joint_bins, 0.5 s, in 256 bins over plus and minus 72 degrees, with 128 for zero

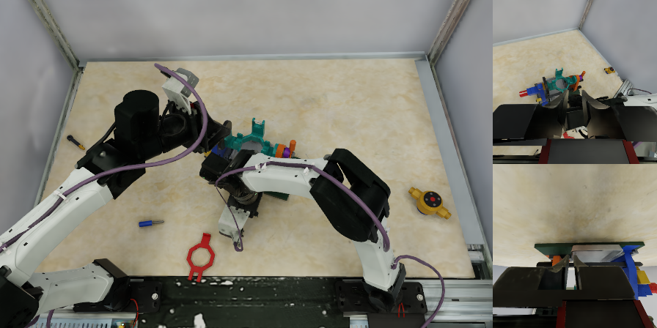R joints 58 115 79 -51 17 -101, 274 -22 38, 25 -10 -96, 37 93 -1, 11. L joints -34 66 60 -11 14 -17, 290 48 292, 63 -72 -29, -63 -69 36, 29. Camera -167 -35 953, 49 4 -87, 1 -100 -4

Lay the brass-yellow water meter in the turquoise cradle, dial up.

132 120 136 104 129 151 30 128 128 128 128 128 128 87
